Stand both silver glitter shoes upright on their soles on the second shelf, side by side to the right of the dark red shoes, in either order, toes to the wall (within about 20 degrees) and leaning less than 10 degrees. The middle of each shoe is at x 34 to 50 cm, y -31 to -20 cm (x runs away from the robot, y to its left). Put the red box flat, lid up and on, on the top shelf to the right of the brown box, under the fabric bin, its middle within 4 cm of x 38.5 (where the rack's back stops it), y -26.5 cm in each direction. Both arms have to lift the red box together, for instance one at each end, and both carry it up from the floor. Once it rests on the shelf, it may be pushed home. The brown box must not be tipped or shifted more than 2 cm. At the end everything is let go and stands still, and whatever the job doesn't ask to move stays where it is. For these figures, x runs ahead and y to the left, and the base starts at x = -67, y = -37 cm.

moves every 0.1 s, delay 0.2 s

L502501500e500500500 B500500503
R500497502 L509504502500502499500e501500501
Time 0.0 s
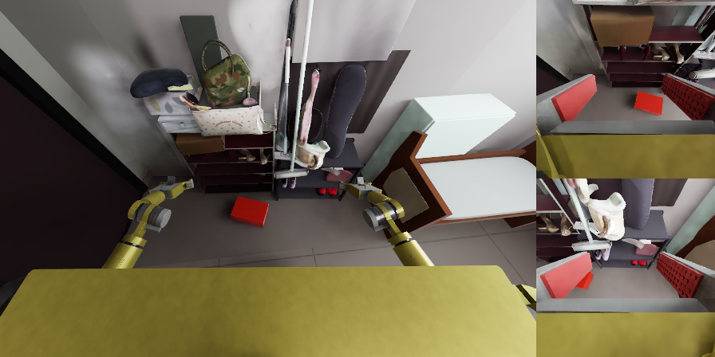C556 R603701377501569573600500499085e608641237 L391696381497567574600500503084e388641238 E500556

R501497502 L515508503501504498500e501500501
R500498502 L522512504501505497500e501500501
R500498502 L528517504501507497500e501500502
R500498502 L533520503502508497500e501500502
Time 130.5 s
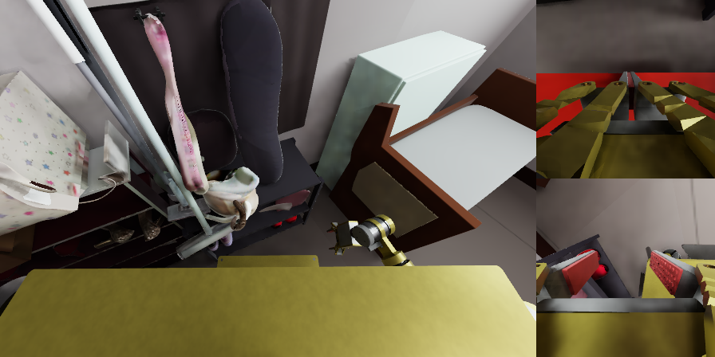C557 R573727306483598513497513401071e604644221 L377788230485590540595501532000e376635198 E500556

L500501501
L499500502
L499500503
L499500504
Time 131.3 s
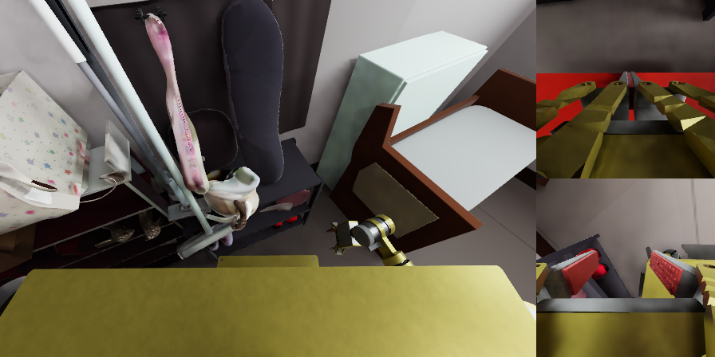C557 R573727307483598513497513401071e604644222 L377788232485590540595501532000e376635197 E500556

L499501505
L498501505 B501500493
L499500503 B501500490
L499500502 B501500486
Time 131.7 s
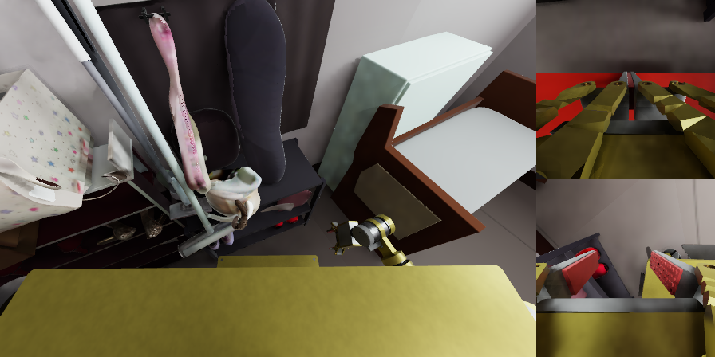C557 R572727307483598513498513401071e604644222 L377788232485590540594501533000e375635198 E500556

L499501503 B501499482
L498501503 B501500481
L498501503 B501500485
L499501503 B501500490
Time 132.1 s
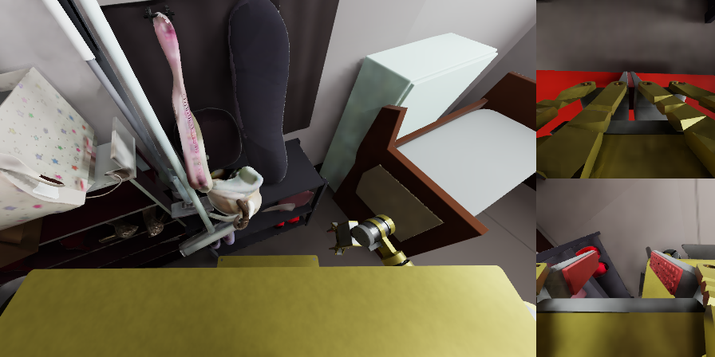C557 R574727305484598513496513401071e604644220 L376788237486590541595501531000e374635200 E500556

L500501503 B501500494
L499501502 B501500494
L499501502 B501500494
B501499492
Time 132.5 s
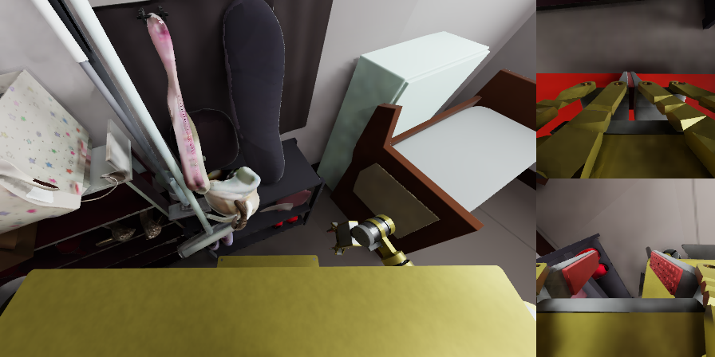C557 R573727307483598513497513401071e604644222 L375788236485590541595501533000e374635198 E500556

L499501501 B501500489
L499501502 B501499486
L499501502 B501499484
L500501502 B501499481
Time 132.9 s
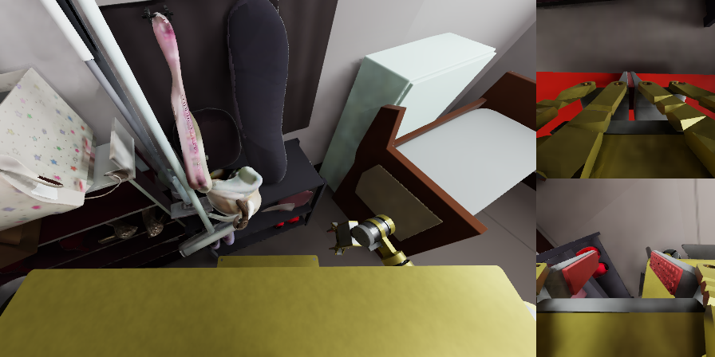C557 R573727307483598513498513401071e604644222 L376788236485590541595501532000e374635199 E500556

L499501502 B501499479
L499501501 B501499477
B501499475
B501499473
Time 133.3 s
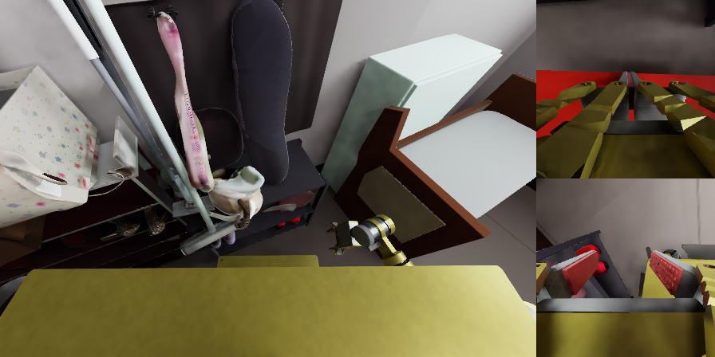C557 R573727307483598513497513401071e604644221 L376788238486590541595501532000e374635199 E500556

B501499471
B501499470
B501499470
B501499470
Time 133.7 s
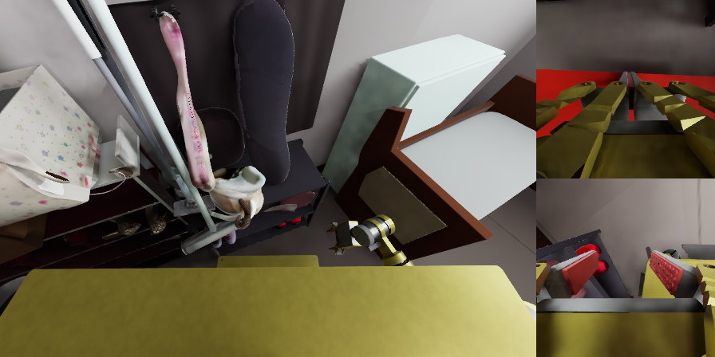C557 R573727307483598513497513401071e604644221 L376788238486590541595500532000e374635199 E500556

B501499470
B501499470
L498501504 B501499470
L497500508 B501499471
L495500510 B501499471
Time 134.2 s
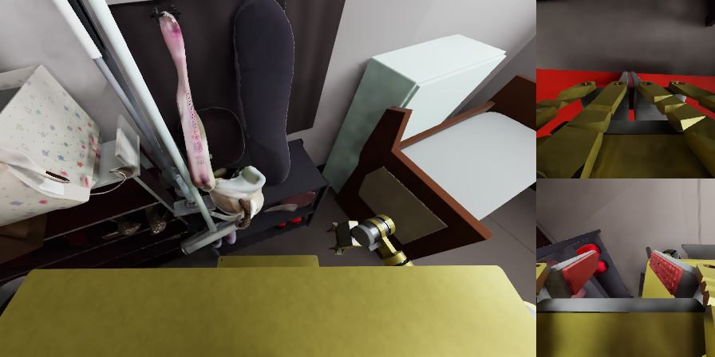C557 R573727306483598513497513401071e604644221 L376788239486590540595500532000e373635200 E500556

L496501511 B501499471
L497501508 B501499472
L497502507 B501499472
L497502508499500500500 B501499472
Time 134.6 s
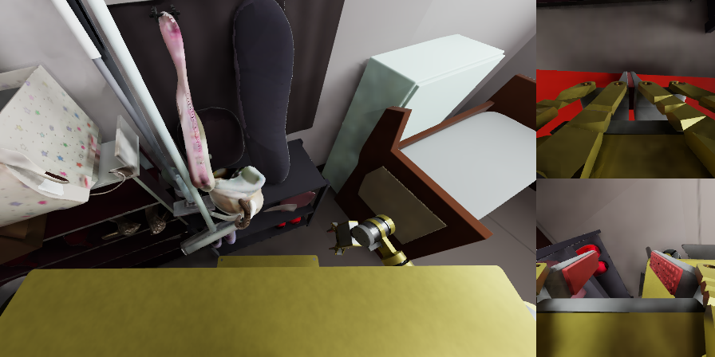C557 R573727306483598513497513401071e604644221 L375788244486590541595500532000e372635202 E500556

L497502508 B501500474
L498501504 B501500475
L498502504 B501500474
L497502506499500500500 B501500473
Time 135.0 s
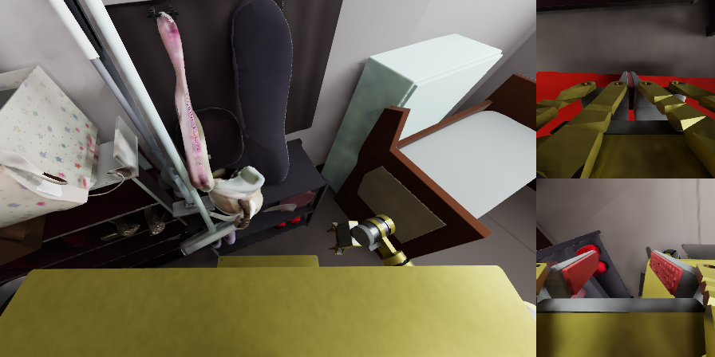C557 R573727307483598513497513401071e604644220 L374789246486591540595501533000e371635204 E500556

L498502506 B501500478
L498502506 B501500486
L498502504499500500500 B501500493
L498502504
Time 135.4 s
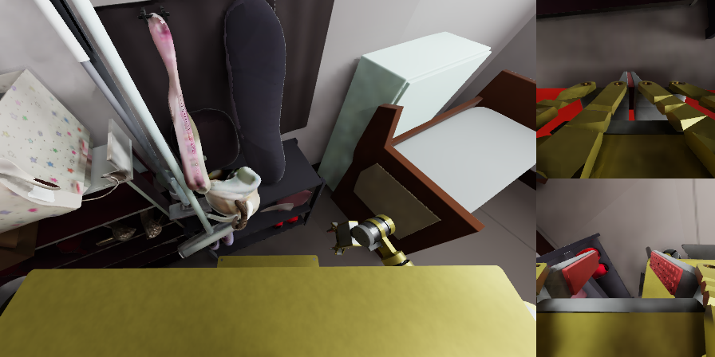C557 R574727306484598513496513401071e604644221 L373790249486591539595501531000e371636205 E500556

L498502504
L499502503499500500500
L499502503
L498501504
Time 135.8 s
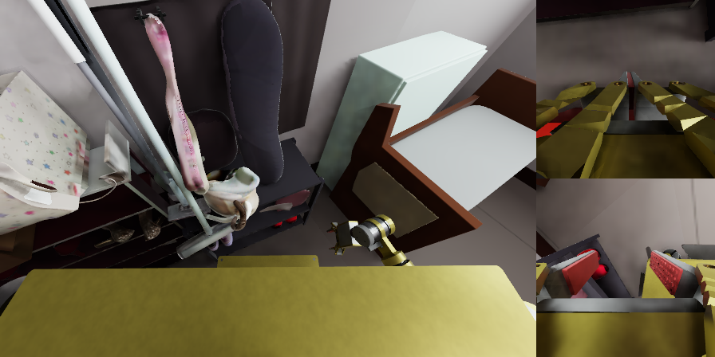C557 R573727306483598513497513401071e604644221 L372790249486592537595502532000e370636206 E500556

L499501503
hold
L499502501499500499500
L499502502
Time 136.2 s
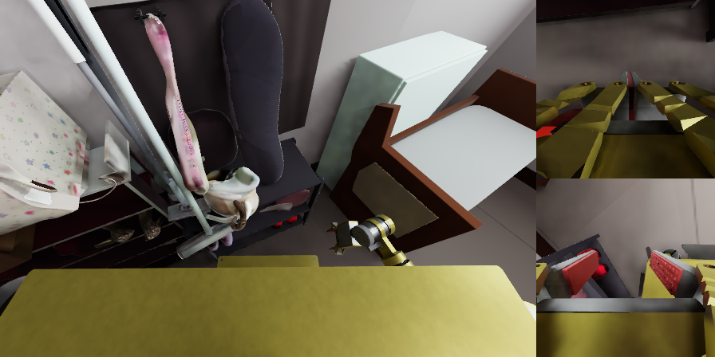C557 R573727306483598513497513401071e604644221 L372791251486592537595501533000e370636207 E500556

L498501503
L499501502
L499502502
L499502501
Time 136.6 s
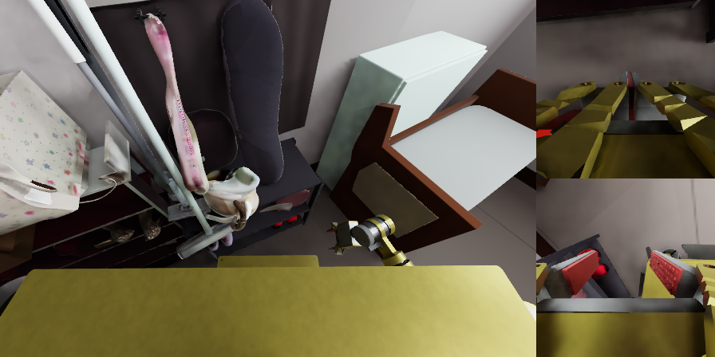C557 R573727306483598513497513401071e604644221 L372791252487592537595501533000e369636208 E500556

L499501502499500500500
L499501502
L499502502
L499502502
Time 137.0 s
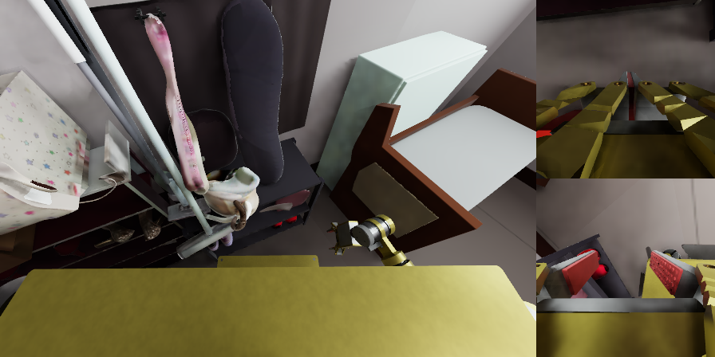C557 R573727306483598513497513401071e604644221 L371791252487592536595501532000e369636209 E500556

hold
hold
hold
hold
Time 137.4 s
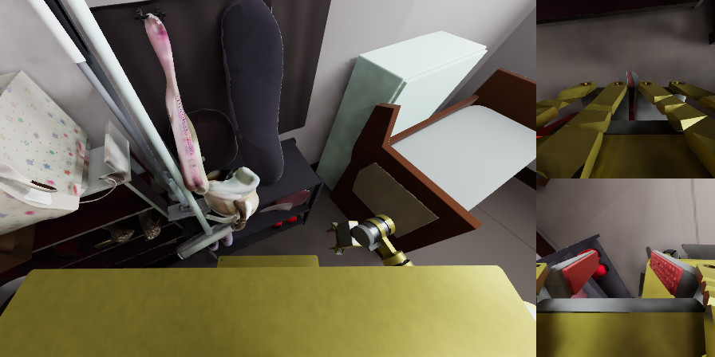C557 R573727306483598513497513401071e604644221 L370792253487592536595501532000e368636209 E500556

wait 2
L501495498
L501489497
L501487497
L500487495501500500500
L501488496
L502493491
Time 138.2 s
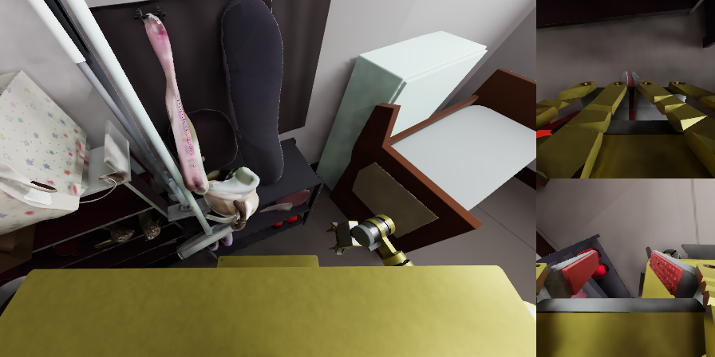C557 R573727306483598513497513401071e604644221 L371786253487592537595501533000e365634206 E500556

L503496488501500501500
L504497486
L506498486
L505497487
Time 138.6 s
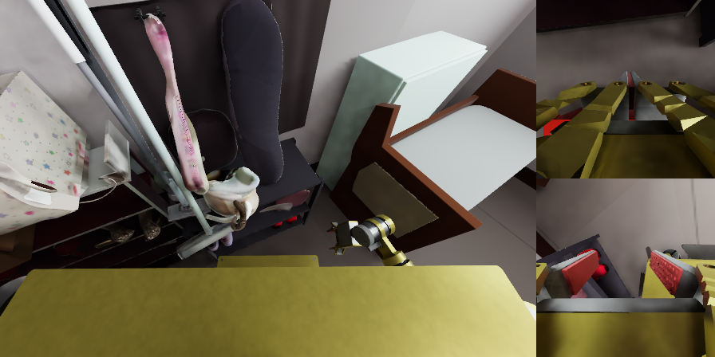C557 R573727306483598513497513401071e604644221 L372784248486591538595502532000e364631201 E500556

L504497486501500500500
L502499491
L503500491
L504500488
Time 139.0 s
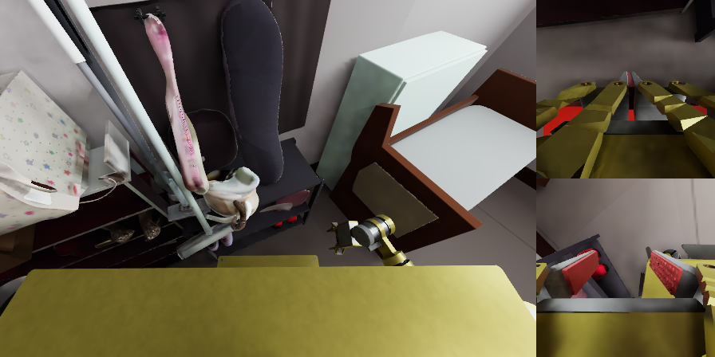C557 R573727306483598513497513401071e604644221 L374782244486591539595501532000e366630197 E500556

L505500486
L505500486
L504500488501500500500
L504500489
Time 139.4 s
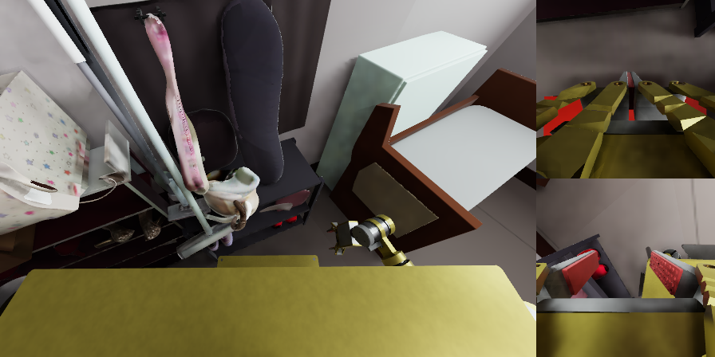C557 R573727306483598513497513401071e604644221 L376782239486591539595501532000e367630195 E500556

L504500489
L502500493
L502502493
L502503493
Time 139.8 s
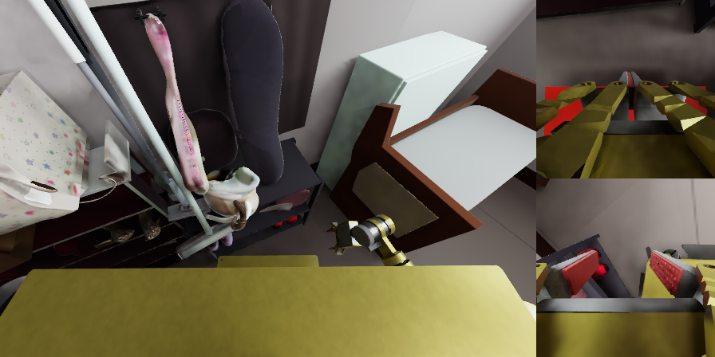C557 R573727306483598513497513401071e604644221 L377782235486591540595501532000e369630193 E500556

L502503493
L502502494
L502502495501500501500
L502502495
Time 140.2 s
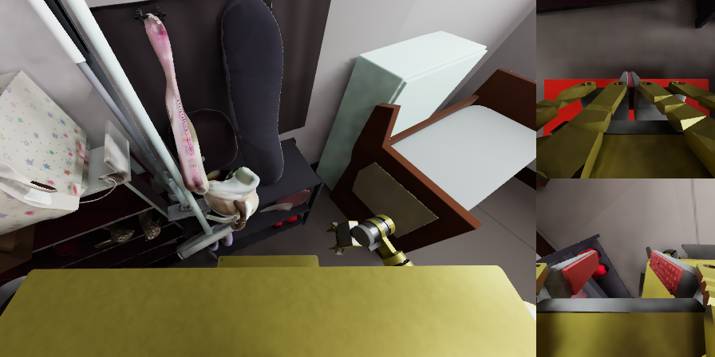C557 R573727306483598513497513401071e604644221 L377783232486591540595501532000e371630192 E500556

L503502495
L502502496
L501502497
L501502498
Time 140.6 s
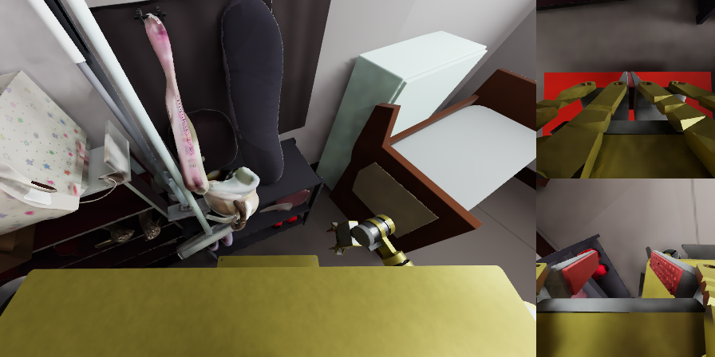C557 R573727306483598513497513401071e604644221 L378784229485590540595502532000e373631192 E500556

L501502499
L500502501
L499503501
L500503501
